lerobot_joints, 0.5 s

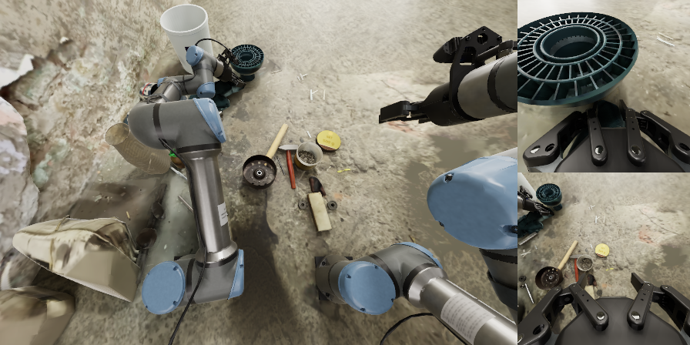R joints -72 -54 -113 -77 81 15, 376 -323 401, 45 -3 -89, -2 -100 2, 88. L joints -81 -151 -56 -41 53 55, 925 112 32, 38 -55 -74, -81 -58 1, 44. Camera 77 14 769, 40 0 -92, 0 -100 0
{"right_j1.pos": -72.4, "right_j2.pos": -54.5, "right_j3.pos": -113.1, "right_j4.pos": -76.8, "right_j5.pos": 80.9, "right_j6.pos": 15.5, "right_grip.pos": 100, "left_j1.pos": -80.8, "left_j2.pos": -151.0, "left_j3.pos": -56.3, "left_j4.pos": -41.2, "left_j5.pos": 53.0, "left_j6.pos": 54.9, "left_grip.pos": 50}

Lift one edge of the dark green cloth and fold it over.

{"right_j1.pos": -72.4, "right_j2.pos": -54.5, "right_j3.pos": -113.1, "right_j4.pos": -76.8, "right_j5.pos": 80.9, "right_j6.pos": 15.5, "right_grip.pos": 100, "left_j1.pos": -76.0, "left_j2.pos": -142.4, "left_j3.pos": -65.2, "left_j4.pos": -42.8, "left_j5.pos": 45.2, "left_j6.pos": 62.5, "left_grip.pos": 0}
